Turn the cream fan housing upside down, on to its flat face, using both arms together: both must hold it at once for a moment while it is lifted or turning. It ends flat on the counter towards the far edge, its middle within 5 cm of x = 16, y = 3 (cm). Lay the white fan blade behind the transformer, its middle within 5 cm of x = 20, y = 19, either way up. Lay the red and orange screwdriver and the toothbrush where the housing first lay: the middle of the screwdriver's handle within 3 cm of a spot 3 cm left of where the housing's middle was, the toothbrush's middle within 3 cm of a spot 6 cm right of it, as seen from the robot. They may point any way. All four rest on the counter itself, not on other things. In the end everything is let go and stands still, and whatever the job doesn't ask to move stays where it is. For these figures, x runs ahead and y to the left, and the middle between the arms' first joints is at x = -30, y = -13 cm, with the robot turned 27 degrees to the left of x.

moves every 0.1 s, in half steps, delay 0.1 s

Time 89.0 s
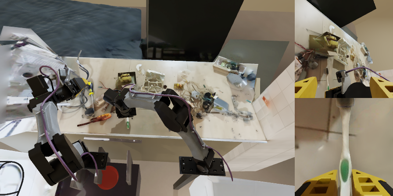C557 R474716364500597526599497511012 L428660375559533573558419489060

R496456498
R496458498
R495462499
R496468500503500505500
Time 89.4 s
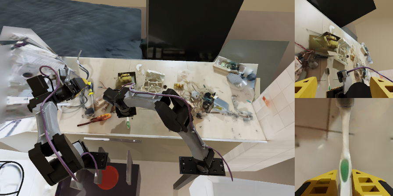C557 R474713364500597525599497511012 L428660375559533573558419489060

R496480500
R498494501
R500504500
R500506500
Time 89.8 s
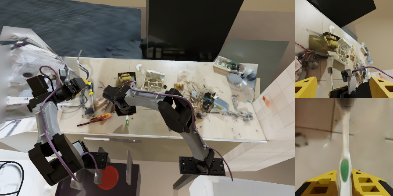C557 R474710364498596526599499511012 L428660375560533573558419489060

R500506500
R500506500
R500506500
R500504500
R500504500
R500504500
R500504500
R500504500
R500504500
R500504500
R500504500
R500504500
R490504495500488500500
R480504491500476500500
R475506485500464500500
R468508482500456500500
R461510479500452500500
R460514477500450500500
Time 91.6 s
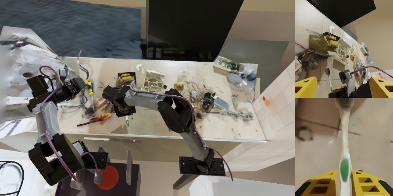C557 R471710363495597526596498526012 L428660375560533573558419489060

R463530478500452500500
R464544480500454500500
R473554483500466500500
R481558488497476499500
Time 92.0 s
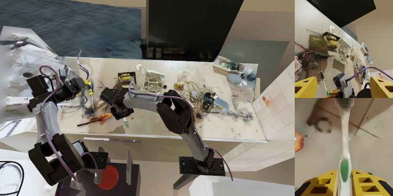C557 R467711361489596525590499544012 L428660375560533573558419489060

R486558492497486499500
R489554493497490499500
R493548492499492498500
R493544492499494498500
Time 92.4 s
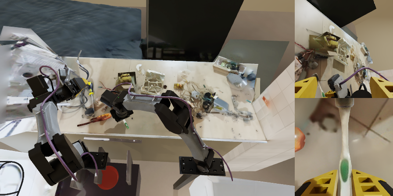C557 R466715361488596524588499548012 L428660375560533573558419489060

R493540492498494497500
R496538493498494497500
R496534493498494497500
R495532491498494497500
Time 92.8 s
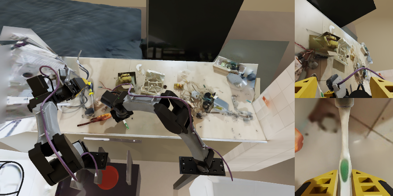C557 R466716361487596524588499548012 L428660375560533573558419489060

R498532492498494497514
R497532490498496497514
R498528492496496498509
R499520494
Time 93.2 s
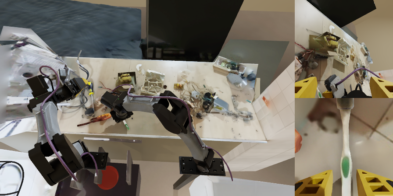C557 R465718360488596524587499549025 L428660375560533573558419489060

R500508496
R499506498
R501466495
R504428491
R521394488500500500505
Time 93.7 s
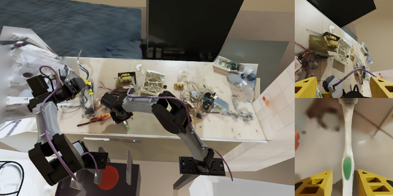C557 R466719360488597523587499550025 L428660375560533573558419489060

R533360489501502502505
R558358495503504505512
R574370502506506506510
R591398503504508502505
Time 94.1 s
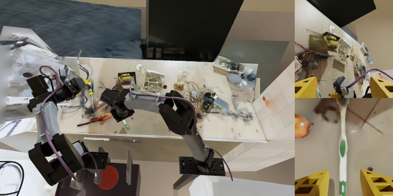C557 R469704358486596524586500551039 L428660375560533573558419489060

R607426503501510497511
R610438503500510496511
R602438501501508497506
R575442501
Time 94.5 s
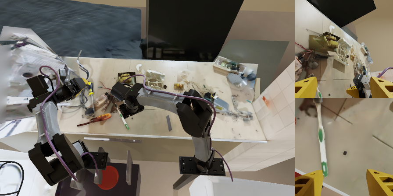C557 R483697359488596525589499546049 L428660375560533573558419489060

R563446499503504501510
R559454497502504499510
R560458494499504498506
R556456496
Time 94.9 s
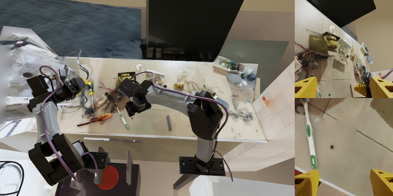C557 R490693360488596526589498545059 L428660375560533573558419489060

R549456496
R545460494500504500500
R541464491
R541466491
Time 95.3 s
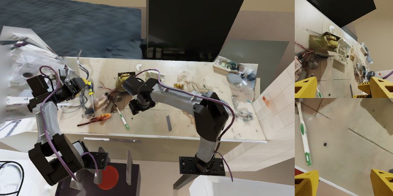C557 R494691361488596527589498545059 L428660375560533573558419489060

R540466492
R541464494
R534468494
R530470491
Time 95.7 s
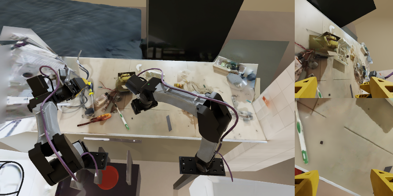C557 R496689361489596527590498544059 L428660375560533573558419489060

R524474490
R524474490
R523472491
R523472491
R519476493
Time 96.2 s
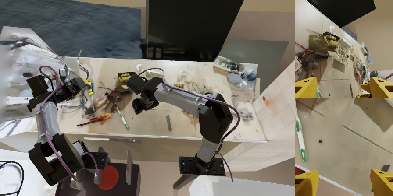C557 R498688360489596527590498544059 L428660375560533573558419489060

R513486494
R507498496
R502504499
hold
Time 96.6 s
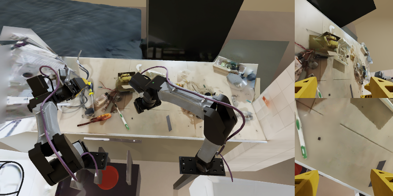C557 R499686360489596527590498544059 L428660375560533573558419489060

hold
hold
hold
hold
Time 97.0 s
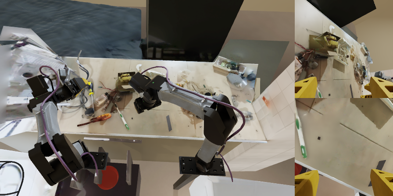C557 R499686360489596527590498544059 L428660375560533573558419489060

hold
hold
hold
hold
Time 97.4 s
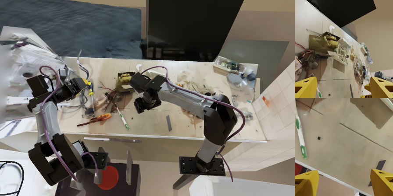C557 R499686360489596527590498544059 L428660375560533573558419489060

hold
hold
hold
hold
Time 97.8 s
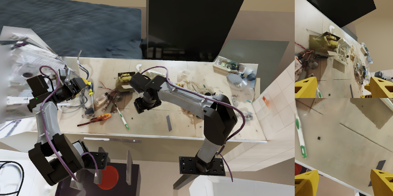C557 R499686360489596527590498544059 L428660375560533573558419489060

done
